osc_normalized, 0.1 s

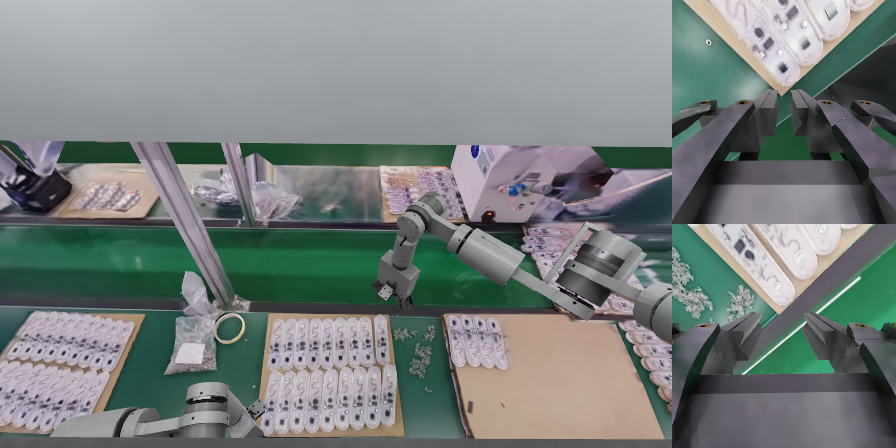R 542 -148 73, 0 1 -100, 69 72 1, 47. L 230 194 53, 0 0 -100, -68 -73 0, 14. Base. Camera 108 0 918, 66 1 -75, 0 -100 -1

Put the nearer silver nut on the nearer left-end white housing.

[-0.004, 0.001, 0.003, 0.000, 0.000, 0.000, -0.29, -0.001, 0.003, 0.003, 0.000, 0.000, 0.000, 0.63, 0.000, 0.000, 0.000]
